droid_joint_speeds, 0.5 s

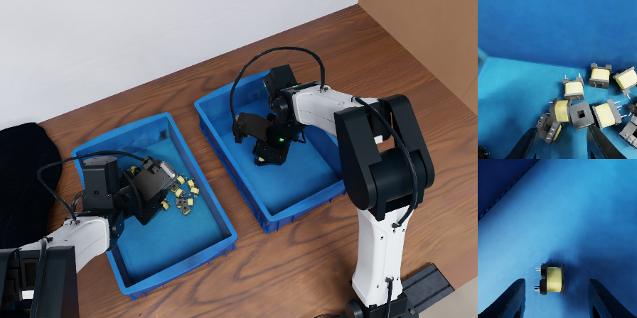R joints -8 115 75 -38 -16 -53, 411 -266 47, 26 24 -94, 72 -69 2, 38. L joints -23 123 69 10 28 43, 439 -31 52, 39 -68 -62, -92 -29 -27, 32. Camera -16 12 834, 47 -24 -85, -46 -89 0

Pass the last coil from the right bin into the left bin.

[0.00, 0.01, 0.02, -0.01, 0.00, 0.01, 0.59, 0.00, 0.00, 0.00, 0.00, 0.00, 0.00, 0.66]
